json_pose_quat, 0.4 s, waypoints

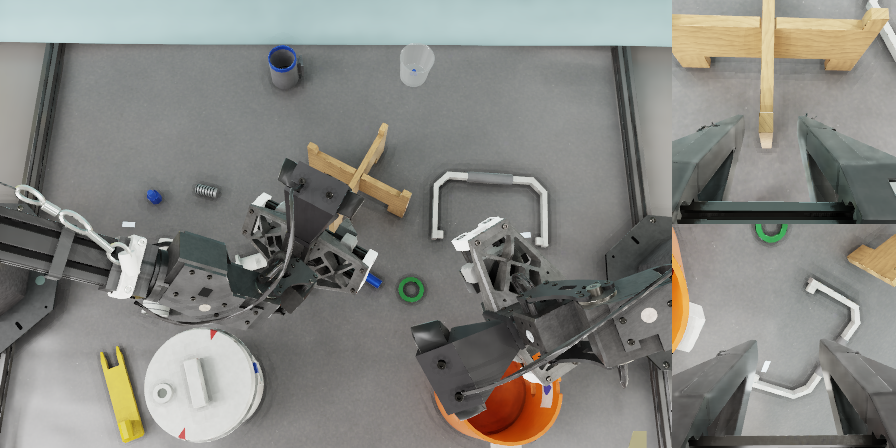R -33 -159 193, 28 21 -94, 79 50 35, 32. L 71 -2 94, 63 -34 -70, -46 -89 1, 28. Camera -145 -12 810, 28 1 -96, 2 -100 0
{"right": {"position": [-0.033, -0.159, 0.193], "rotation": [0.072, 0.474, 0.863, 0.162], "gripper": 0.032}, "left": {"position": [0.071, -0.002, 0.094], "rotation": [0.097, 0.896, -0.218, 0.375], "gripper": 0.028}}

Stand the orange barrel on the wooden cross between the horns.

{"right": {"position": [-0.078, -0.166, 0.162], "rotation": [0.002, 0.494, 0.869, 0.000], "gripper": 0.031}, "left": {"position": [0.073, 0.002, 0.095], "rotation": [0.094, 0.896, -0.221, 0.375]}}
